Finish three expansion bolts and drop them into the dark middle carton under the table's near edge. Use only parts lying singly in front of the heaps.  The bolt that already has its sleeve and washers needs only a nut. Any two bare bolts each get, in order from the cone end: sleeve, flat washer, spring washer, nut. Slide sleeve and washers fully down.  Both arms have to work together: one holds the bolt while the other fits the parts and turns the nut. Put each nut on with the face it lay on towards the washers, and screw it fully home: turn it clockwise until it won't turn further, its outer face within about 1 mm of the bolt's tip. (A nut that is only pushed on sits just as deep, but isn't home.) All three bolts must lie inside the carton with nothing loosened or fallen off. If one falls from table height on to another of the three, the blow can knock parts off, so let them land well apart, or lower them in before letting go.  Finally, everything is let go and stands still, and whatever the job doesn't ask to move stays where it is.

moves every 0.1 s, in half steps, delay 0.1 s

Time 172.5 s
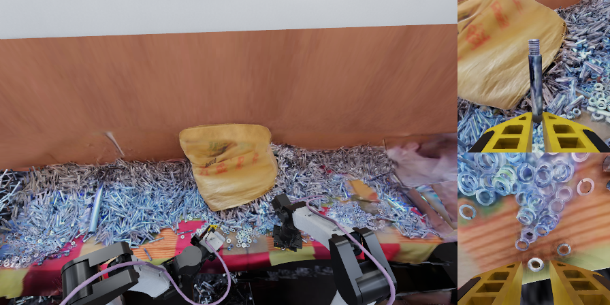C546 R553714331502600493597496476024 L492690339547519586577539450008

R499508502
R499506502
R499504502
R500504500
R500504500
R500504500
R500504500
R500504500
hold
R501504498
R499504497
R499504497
R501504498
R501504498
R499504497498498499486
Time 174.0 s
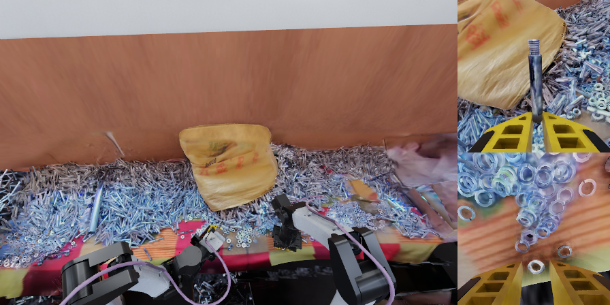C546 R553715331502600493597496476024 L492690339547519586577539450008

R499504497498498499486
R498504499498498499491
R496504498
R496504498
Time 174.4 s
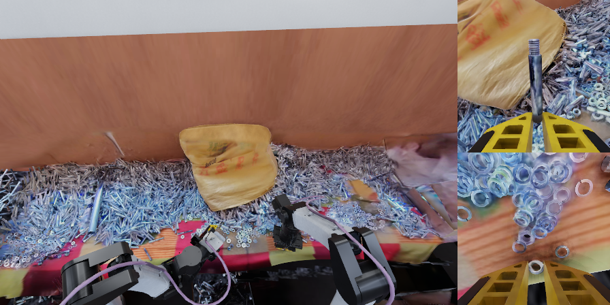C546 R554715331503600492597495476013 L492690339547519586577539450008

R496504498
R497498501497498501506
R497494503
R497492503
R496490505
R495490507502500501490
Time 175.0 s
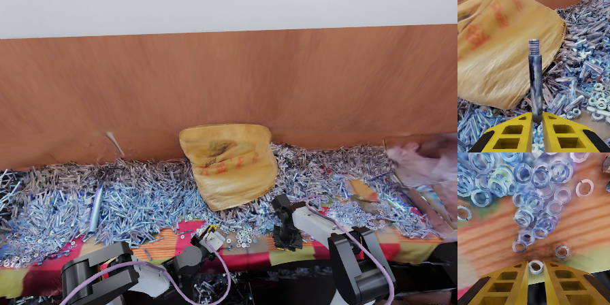C546 R554715331503600492597495477013 L492690339547519586577539450008

R495488507
R495488507
R495488507
R495488507
R495488507
R495488507
R498490506
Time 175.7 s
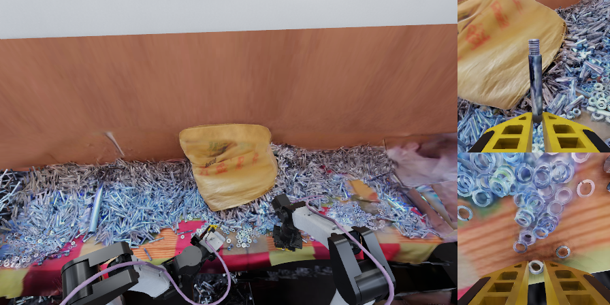C546 R553715331503600492597496477013 L492690339547519586577539450008

R500490504
R502494501
R501494498
R500496500
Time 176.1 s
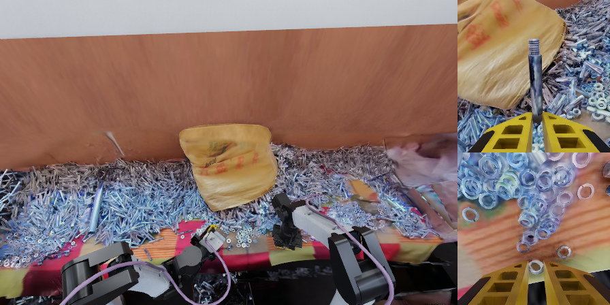C546 R553714332502600492597496477013 L492690339547519586577539450008

hold
R501496503
R501496503
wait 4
R499488502
R499478502
R499446502502496505490
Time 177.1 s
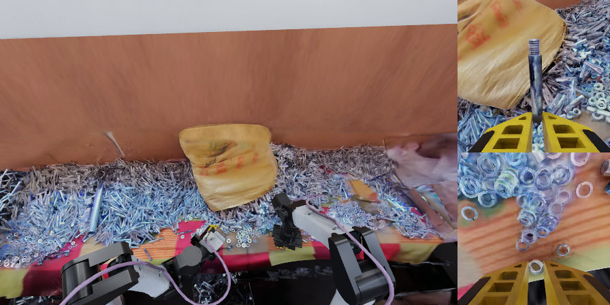C546 R553713332502600492597496477013 L492690339547519586577539450008

R500418500501492507490
R499384497503484514490
R499366491501478518490
R484374487498474521490
